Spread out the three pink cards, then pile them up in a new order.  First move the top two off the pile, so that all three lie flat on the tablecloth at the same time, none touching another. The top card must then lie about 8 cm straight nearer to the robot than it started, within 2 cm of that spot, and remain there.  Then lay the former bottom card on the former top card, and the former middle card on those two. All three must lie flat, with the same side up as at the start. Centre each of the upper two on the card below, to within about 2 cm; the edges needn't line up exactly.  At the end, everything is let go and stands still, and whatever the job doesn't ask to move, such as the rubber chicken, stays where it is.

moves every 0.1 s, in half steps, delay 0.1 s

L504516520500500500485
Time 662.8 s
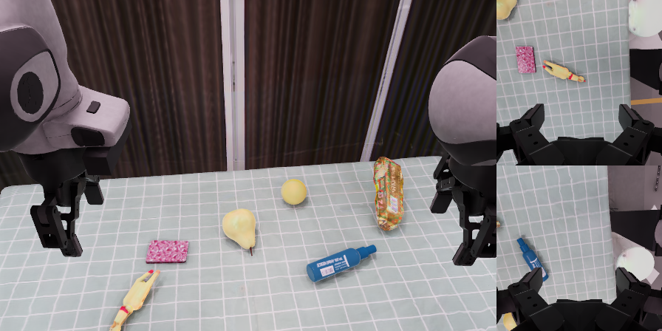C539 R568607342497600498497498400085e569522224 L445603343499600501498501400085e443521224

L509530541500500500485
L513552561500500500488
L518568574
L522578578
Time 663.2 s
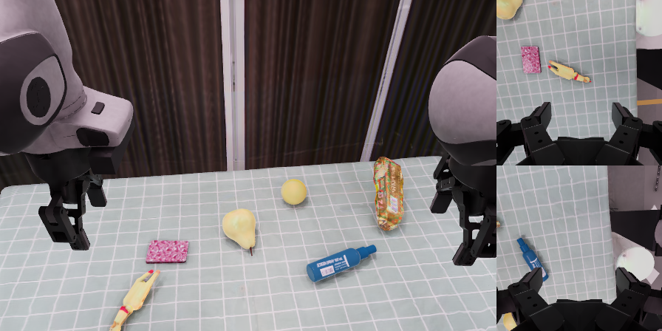C539 R568607342497600498497498400085e569522224 L445607348499600503498503400070e444519230

L524582580494498500500
L526582580494496498500
L526582580494494498500
L521562562496494498500
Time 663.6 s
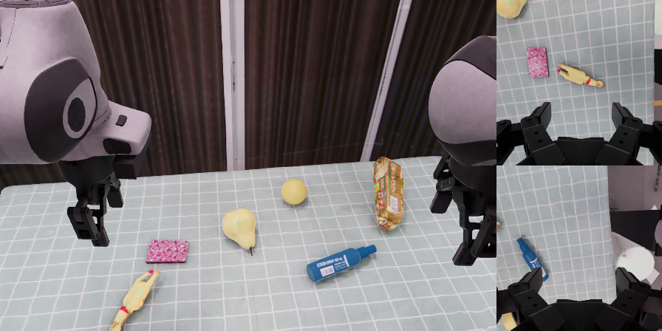C539 R568607342497600498497498400085e569522224 L447618358499600502497502400070e444515244

L521564562496496500500
L523568564
L525576568
L522564556
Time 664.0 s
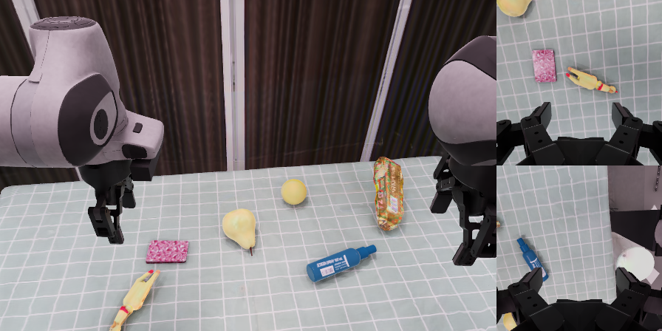C539 R568607342497600498497498400085e569522224 L449626366499600502498502400070e444513257

L520572556498494498500
L519576560498494498500
L521584564
L520570552
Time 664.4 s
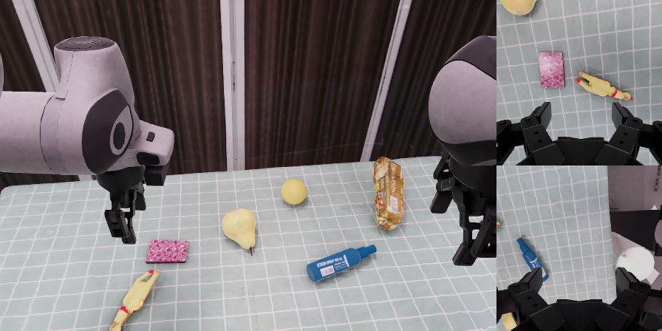C539 R568607342497600498497498400085e569522224 L450635373499600502498502400070e445514270

L520576554
L520580556
L521588560
L518572548
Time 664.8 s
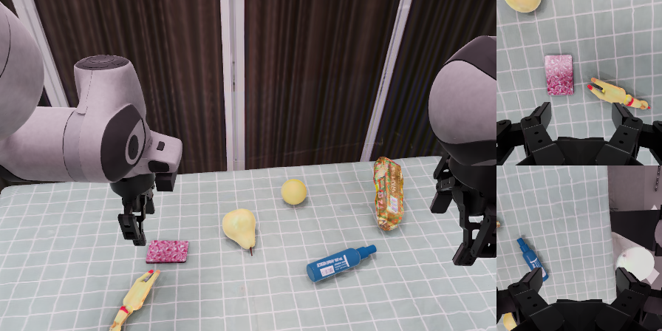C539 R568607342497600498497498400085e569522224 L451644378500600501498501400070e445515280

L518578548
L516582549
L516582549
L513568541
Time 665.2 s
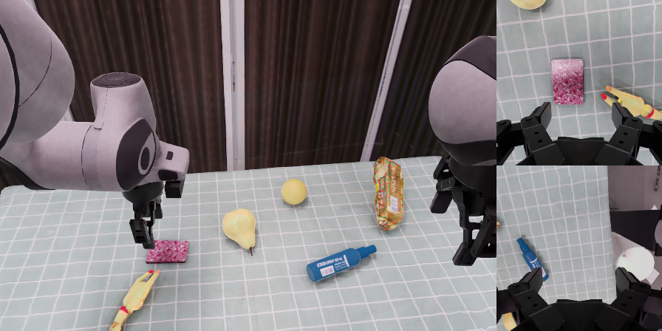C539 R568607342497600498497498400085e569522224 L453655384500600501499501400070e445519292

L513564535
L512558531
L510552527
L508548525
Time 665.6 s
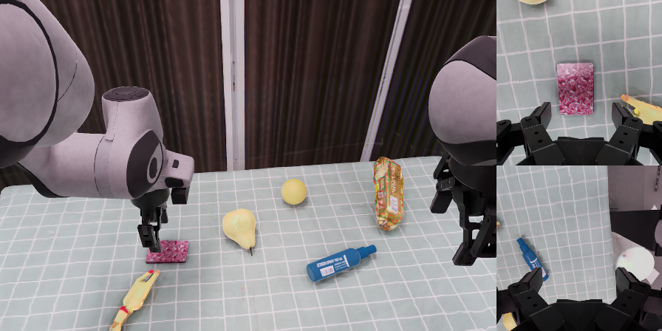C539 R568607342497600498497498400085e569522224 L454662388501600500499500400070e446523300

L508542521
L507532517
L507530515
L505530514
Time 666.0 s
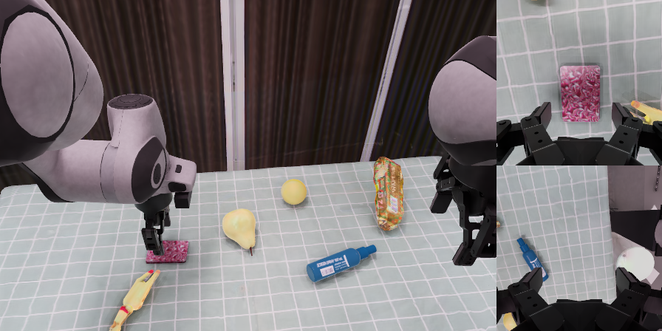C539 R568607342497600498497498400085e569522224 L454666389501600500499500400070e446525304

L505530514
L505532512
L505530512
L505526510
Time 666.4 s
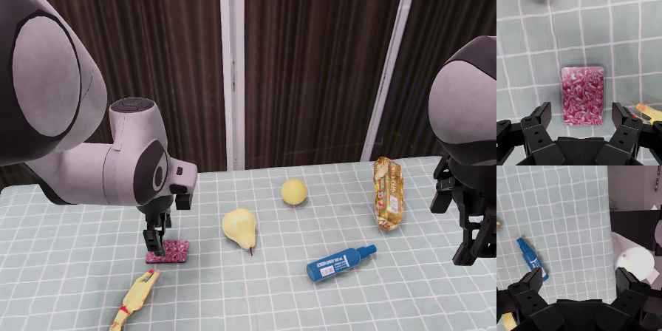C539 R568607342497600498497498400085e569522224 L454668390501600500499500400070e446527306

L505520510
L503516508
L503514508
L503514508
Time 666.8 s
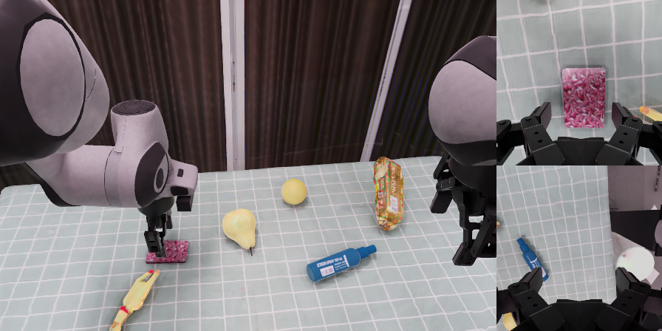C539 R568607342497600498497498400085e569522224 L455669390501600500499500400070e446527307

L504514506
L504514506
L502510504
L500506502
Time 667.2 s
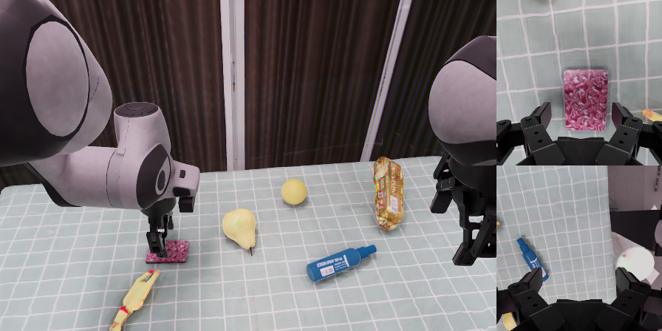C539 R568607342497600498497498400085e569522224 L455670391500600501500501400070e446528308

hold
L496498502
L496496500
L496496500
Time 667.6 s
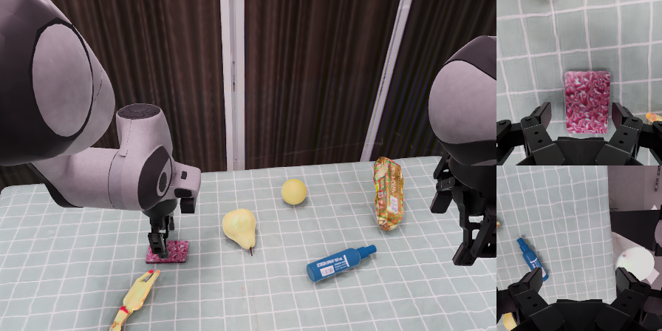C539 R568607342497600498497498400085e569522224 L455671392500600501500501400070e447529309

L498498498
hold
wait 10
L500484496500498500505
L500470496500498500505
